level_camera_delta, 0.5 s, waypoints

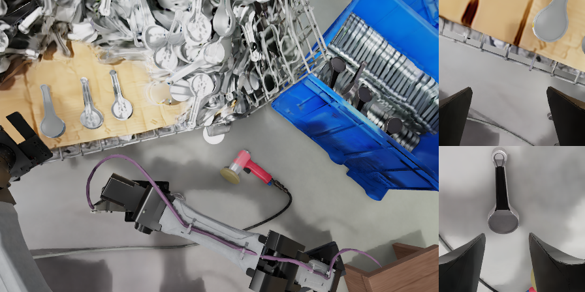R -22 776 -14, -14 99 3, 3 -3 100, 49. L -305 623 75, -30 86 41, 81 1 58, 87. Camera 873, 19 97 18, 98 -19 0

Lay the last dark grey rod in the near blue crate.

R499515497497500498501 L500500500500500500501
